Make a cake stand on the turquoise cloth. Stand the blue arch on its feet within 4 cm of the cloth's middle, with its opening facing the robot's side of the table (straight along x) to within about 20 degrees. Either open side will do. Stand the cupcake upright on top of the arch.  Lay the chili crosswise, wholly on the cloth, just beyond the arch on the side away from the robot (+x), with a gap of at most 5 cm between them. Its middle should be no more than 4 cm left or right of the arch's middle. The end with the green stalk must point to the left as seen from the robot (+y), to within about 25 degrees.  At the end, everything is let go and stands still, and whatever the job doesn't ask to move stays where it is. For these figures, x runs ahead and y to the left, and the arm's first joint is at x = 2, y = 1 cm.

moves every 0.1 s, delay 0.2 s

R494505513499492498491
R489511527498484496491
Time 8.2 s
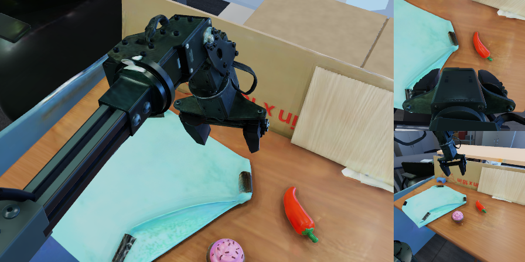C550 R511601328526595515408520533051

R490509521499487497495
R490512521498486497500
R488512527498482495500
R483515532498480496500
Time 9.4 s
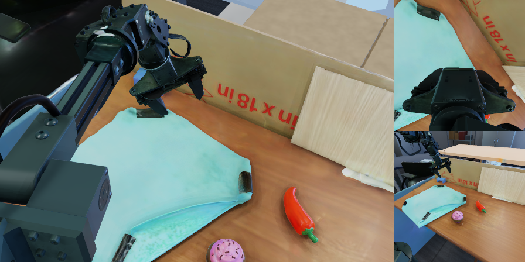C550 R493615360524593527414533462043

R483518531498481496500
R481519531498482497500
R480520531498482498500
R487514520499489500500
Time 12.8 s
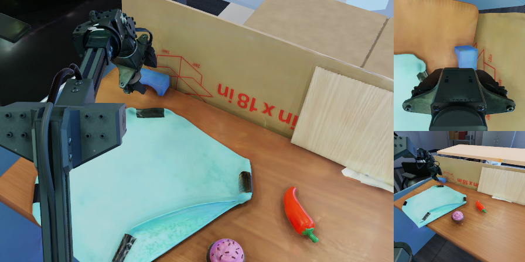C550 R478635390514592535465538415043

R511513503499502501500
R510515503
R504514503
R505512501
R504512499499501500500
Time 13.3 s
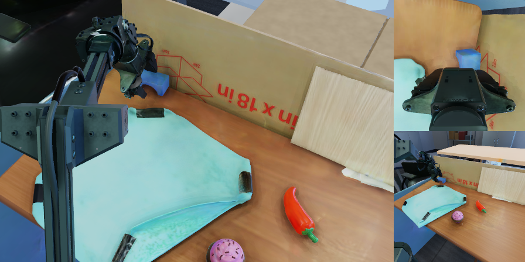C550 R478640391514593535465537414043

R499502497500501500500
R494492496502501499500
R493494493
R496500488
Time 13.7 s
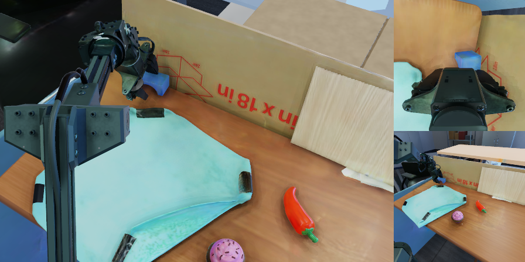C550 R478641392513592537463539416043

R495502488
R496502489
R496495493498501501508
R497489495497502502508
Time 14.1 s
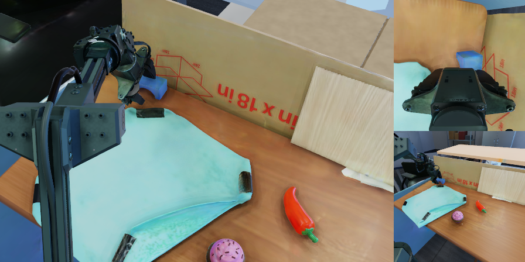C550 R476641388514592536463539416044

R503491498492501503505
R507493502490500503500
R509496504491499502500
R507503501491499501500
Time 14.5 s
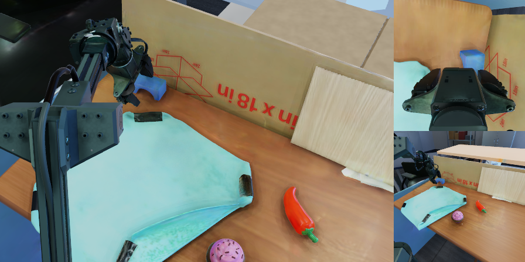C550 R475635389511595529463531413050

R509503502487500503500
R507497506485501506500
R506498506491501504500
R505502502
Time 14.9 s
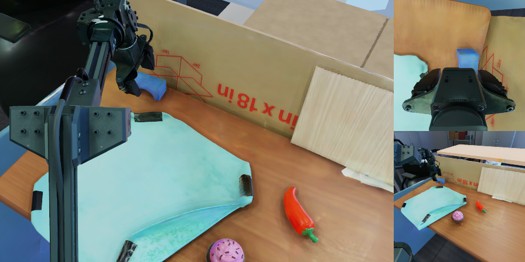C550 R476634390507599514463516409050

R503503497
R502499499
R502500498
R502499498
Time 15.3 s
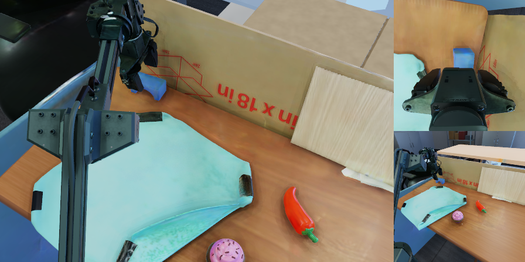C550 R477635390506599512462513408050

R502500498
R502500499
R502500498
R502500498
R502500498
R502500498
R502501498
R502503501507500496496
R502505503514500492500
R502515499508501494500
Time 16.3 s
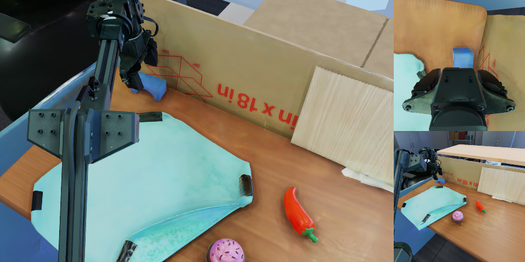C550 R477637392507599516463517409049

R503517499503501496500
R506513501
R510507501500502500500
R509501501501502500475
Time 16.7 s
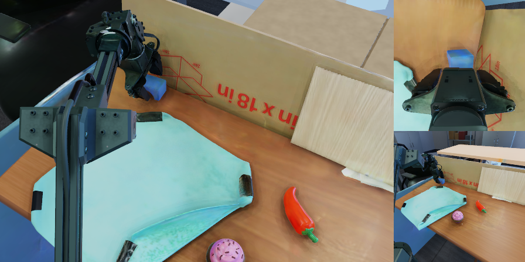C550 R479642392513596524462527411047

R505500500500501500475
R503500499500501500486
R502500499500501500489
R502500499499500500489
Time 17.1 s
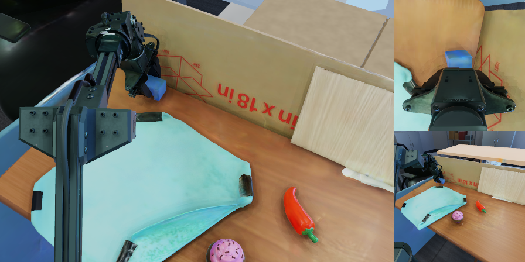C550 R479642392513596525462528412033

R503500500500501500489
R498491496499500500490
R492482492498499500490
R492475491
R496471491
R498478494
R499490497
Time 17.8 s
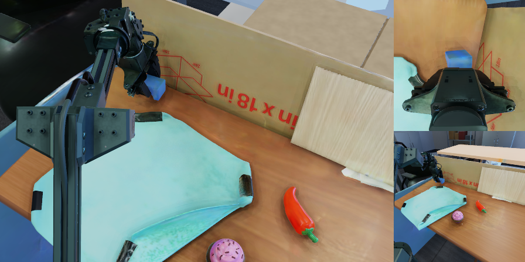C550 R479637390514596522462526411033

R500498497
R501500497
R501499497
R501500496
R501500497
R501499497
R501499497
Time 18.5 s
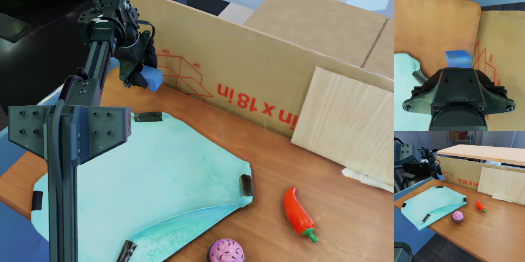C550 R478634390514596523462527411033

R501499497
R501499497
R501499497
R501498498
R507488487501502500490
R512479477502505500490
R511479468503505500490
R506486465502504500490
R506495460500504500490
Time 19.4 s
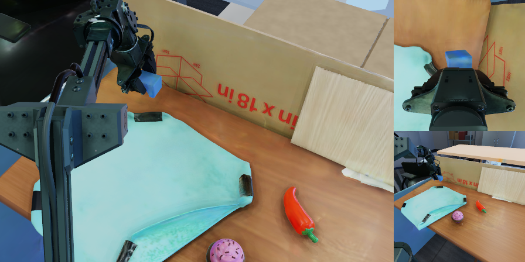C550 R478630383513596524460528412033

R506497475500503499490
R506497475500503499490
R505499468500504500490
R506500460500505500490
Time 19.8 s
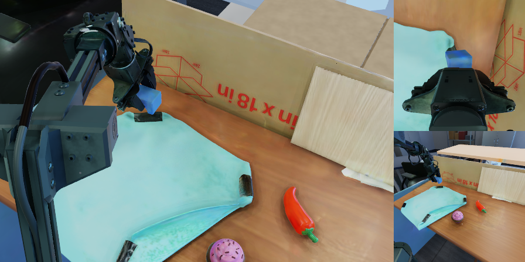C550 R479630371514596523457527414033

R505497476501503499490
R505499476501503499490
R505503468500504500490
R505503460500504500490
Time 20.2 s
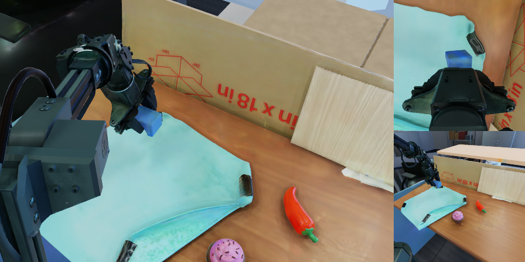C550 R480631360515596523454528416033

R505500476
R505505479
R505512477500503500490
R505513474499504500490
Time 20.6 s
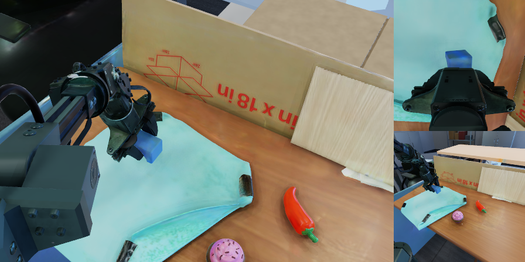C550 R480632350516596523452528417033

R504509480
R503504488
R503506494500502499490
R503508497499502499490
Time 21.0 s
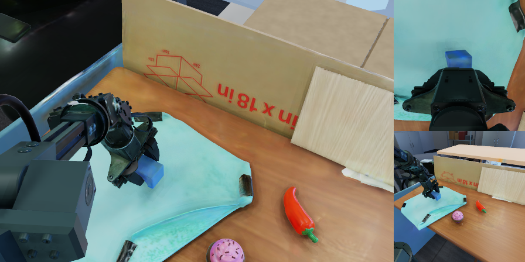C550 R481637342516596521449527418033

R502510496
R502509496
R502509496498501500490
R502510496
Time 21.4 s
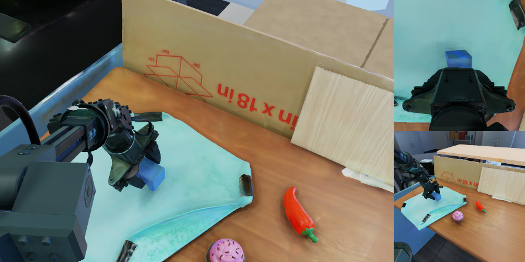C550 R482638342517596524448529420033

R502507496
R502506496
R502507497
R502506497498500500514
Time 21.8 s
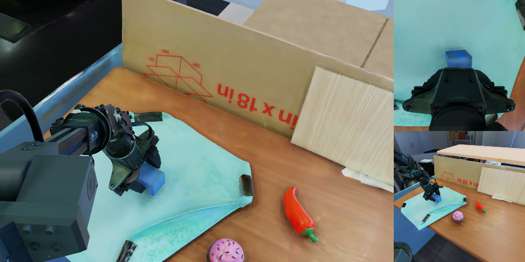C550 R481640342517596523448528419033

R502504497498500500514
R502502497499501500510
R502502497
R502502497
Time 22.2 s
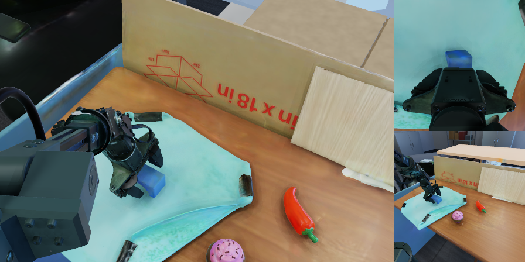C550 R481641342517596522448528419045

R502502497
R502502497
R502502497
R502502497
R502501498
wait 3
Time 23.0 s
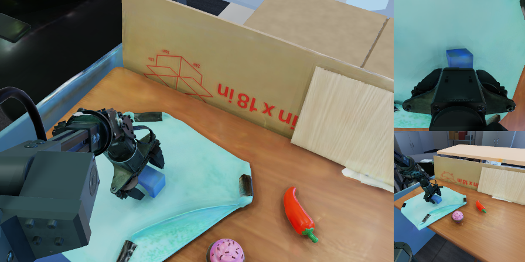C550 R482642341517596520448526419045

hold
R494480497500498500500
R488460495501497501500
R503463493501502502500
R521473494502508503500
R530481491499510504500
R524486494500508503500
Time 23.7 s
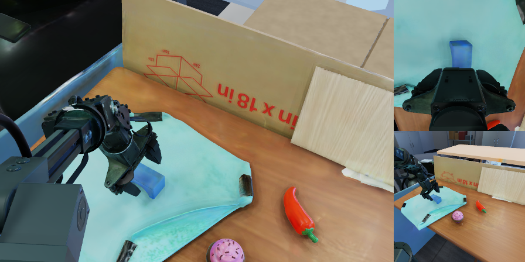C550 R486633336515597516444522420045

R524493496499508503505
R529499494497508504505
R536501492496510504500
R523499495498507502500
